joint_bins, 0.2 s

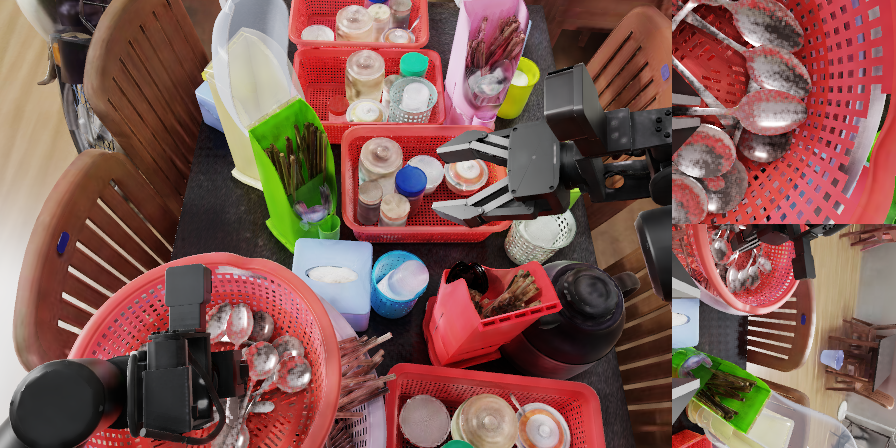R joints -11 -31 -7 -144 7 66 79, 405 -174 404, 43 74 -52, 89 -42 14, 59. L joints -27 47 -45 -117 121 51 72, 344 122 153, 23 -19 -95, -24 -96 14, 10. Camera 142 35 880, 46 -14 -88, -30 -95 0

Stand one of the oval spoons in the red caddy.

113 127 143 137 120 108 136 140 127 128 129 127 132 128 131 0
